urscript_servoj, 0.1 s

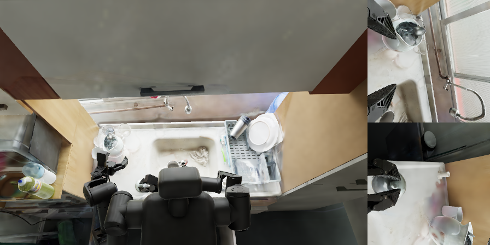R joints -31 -17 81 -112 -33 46 -8, 218 233 197, 15 76 -63, 98 -19 0, 20. L joints 22 11 31 -154 -7 74 -49, 369 343 349, 78 -19 -60, -23 -97 1, 95. Camera -101 -3 1561, 48 -3 -88, -3 -100 1
servoj([-0.5349, -0.2993, 1.4051, -1.9593, -0.5770, 0.8053, -0.1343]) # right
rq_move(202) # right
servoj([0.3837, 0.1981, 0.5411, -2.6929, -0.1193, 1.2830, -0.8617]) # left
rq_move(0) # left

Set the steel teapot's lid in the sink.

servoj([-0.5236, -0.2823, 1.4018, -1.9593, -0.5778, 0.8072, -0.1515]) # right
rq_move(235) # right
